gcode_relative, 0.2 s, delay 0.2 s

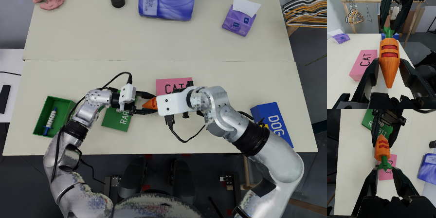R 326 17 185, 22 40 -89, 87 34 37, 30. L 314 80 134, 15 -97 -20, -99 -16 3, 40. Camera 146 34 691, 27 2 -96, 19 -98 3

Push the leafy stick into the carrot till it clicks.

T1 G91 G1 X0.4 Y0.1 Z0.3 A0.0 B-0.2 C0.1 S42.8
T2 G91 G1 X0.0 Y0.0 Z0.0 A0.0 B0.0 C0.0 S0.0
